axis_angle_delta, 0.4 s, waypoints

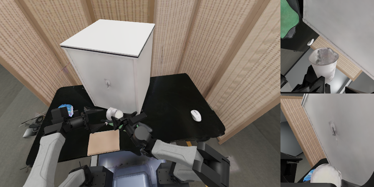R 261 68 257, 81 56 17, 58 -71 -40, 58. L 239 137 289, 47 -84 -27, 63 11 77, 74. Camera -66 -52 817, 66 -2 -75, -5 -100 -1

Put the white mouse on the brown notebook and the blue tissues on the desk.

right position: 0.0 -0.1 0.2; rotation: 0.72 0.17 -0.68 1.5; gripper: 5.6
left position: 0.3 -0.1 -2.4; rotation: -0.20 0.97 0.15 8.3
